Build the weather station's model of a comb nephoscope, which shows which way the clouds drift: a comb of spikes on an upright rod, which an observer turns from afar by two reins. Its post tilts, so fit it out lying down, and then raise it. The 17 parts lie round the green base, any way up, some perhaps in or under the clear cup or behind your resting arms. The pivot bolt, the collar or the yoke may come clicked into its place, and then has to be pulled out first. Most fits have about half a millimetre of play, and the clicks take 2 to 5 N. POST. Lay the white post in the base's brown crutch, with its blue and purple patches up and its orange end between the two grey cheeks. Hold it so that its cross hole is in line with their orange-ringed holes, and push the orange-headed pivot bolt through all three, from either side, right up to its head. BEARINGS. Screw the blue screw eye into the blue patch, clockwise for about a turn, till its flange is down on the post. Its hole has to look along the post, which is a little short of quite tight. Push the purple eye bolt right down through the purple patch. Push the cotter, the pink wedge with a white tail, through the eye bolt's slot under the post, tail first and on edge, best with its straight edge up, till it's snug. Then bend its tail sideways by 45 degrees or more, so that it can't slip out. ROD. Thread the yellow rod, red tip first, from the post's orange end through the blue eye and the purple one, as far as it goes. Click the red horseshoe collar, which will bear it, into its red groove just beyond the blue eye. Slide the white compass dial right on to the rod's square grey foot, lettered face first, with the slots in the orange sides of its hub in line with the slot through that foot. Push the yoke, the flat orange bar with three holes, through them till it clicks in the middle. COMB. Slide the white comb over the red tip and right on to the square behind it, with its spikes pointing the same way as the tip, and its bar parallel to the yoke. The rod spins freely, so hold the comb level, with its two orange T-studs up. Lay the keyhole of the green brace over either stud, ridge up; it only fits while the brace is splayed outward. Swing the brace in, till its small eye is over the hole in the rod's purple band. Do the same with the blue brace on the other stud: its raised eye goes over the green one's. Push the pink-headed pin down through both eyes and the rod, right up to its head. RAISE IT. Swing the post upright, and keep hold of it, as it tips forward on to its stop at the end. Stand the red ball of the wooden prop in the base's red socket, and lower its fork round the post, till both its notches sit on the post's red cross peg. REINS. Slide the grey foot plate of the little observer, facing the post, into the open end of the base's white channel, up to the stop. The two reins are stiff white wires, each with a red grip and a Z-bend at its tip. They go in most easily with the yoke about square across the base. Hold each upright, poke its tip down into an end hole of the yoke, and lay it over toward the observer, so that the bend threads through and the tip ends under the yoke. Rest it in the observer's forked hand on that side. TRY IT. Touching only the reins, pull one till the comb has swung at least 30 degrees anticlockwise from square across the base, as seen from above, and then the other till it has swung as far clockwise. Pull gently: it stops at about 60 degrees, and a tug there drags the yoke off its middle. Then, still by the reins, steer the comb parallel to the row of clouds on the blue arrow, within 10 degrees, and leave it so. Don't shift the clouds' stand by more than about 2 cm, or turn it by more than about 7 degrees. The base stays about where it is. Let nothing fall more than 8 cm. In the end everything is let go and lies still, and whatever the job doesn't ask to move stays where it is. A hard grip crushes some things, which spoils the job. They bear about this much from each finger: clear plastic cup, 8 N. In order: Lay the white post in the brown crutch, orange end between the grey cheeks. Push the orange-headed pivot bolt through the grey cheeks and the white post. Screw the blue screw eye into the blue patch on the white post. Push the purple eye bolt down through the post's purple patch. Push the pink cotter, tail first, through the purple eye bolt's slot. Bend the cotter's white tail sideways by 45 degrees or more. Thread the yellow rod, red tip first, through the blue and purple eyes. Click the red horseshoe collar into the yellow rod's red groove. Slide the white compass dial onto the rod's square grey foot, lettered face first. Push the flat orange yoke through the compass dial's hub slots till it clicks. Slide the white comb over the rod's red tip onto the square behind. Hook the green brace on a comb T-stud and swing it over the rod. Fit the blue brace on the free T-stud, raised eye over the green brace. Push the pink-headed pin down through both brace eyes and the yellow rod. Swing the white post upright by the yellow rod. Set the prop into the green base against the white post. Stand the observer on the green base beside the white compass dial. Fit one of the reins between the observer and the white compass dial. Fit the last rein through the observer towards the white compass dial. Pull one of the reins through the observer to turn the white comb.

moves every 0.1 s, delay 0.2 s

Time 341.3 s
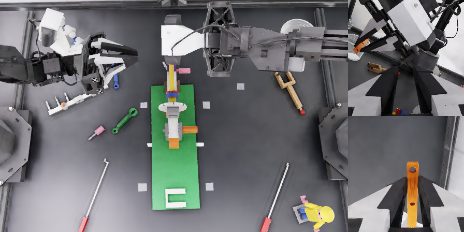C573 R522661344497584554496446584010 L479644324598490515509456411017

R478479491513495499490 L518492527489497502500
R477480490513495499490 L511497518494498502500
R478480492513496499490 L506499510
R478481492512496499490 L505500506
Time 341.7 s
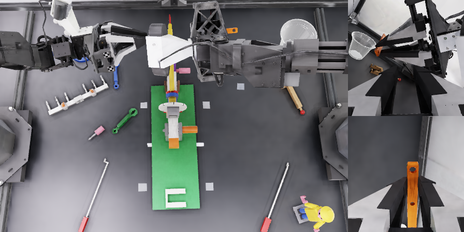C573 R514652342493575566490434574010 L484642332598495520513443419017

R483488494509497500490 L504499505
R486490495508497500490 L504499505
R487492495507497499490 L504498505
R488493495507498499490 L503499504
